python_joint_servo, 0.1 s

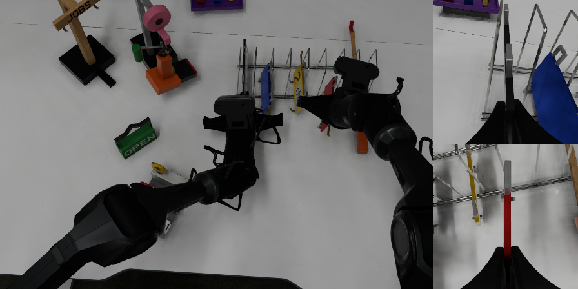R joints 6 110 -71 4 28 11, 457 -248 118, 47 10 -88, -10 -98 -17, 5. L joints -51 154 -110 -79 -46 43, 508 -80 54, 94 -3 -34, 3 -99 17, 5. Camera 4 -54 954, 40 3 -92, 7 -100 0
right.servo_j([0.107, 1.916, -1.241, 0.076, 0.483, 0.194])
right.gripper.move(0.005)
left.servo_j([-0.895, 2.684, -1.922, -1.381, -0.806, 0.746])
left.gripper.move(0.005)

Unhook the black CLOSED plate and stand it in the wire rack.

right.gripper.move(0.000)
left.servo_j([-0.881, 2.699, -1.916, -1.357, -0.787, 0.709])
left.gripper.move(0.000)
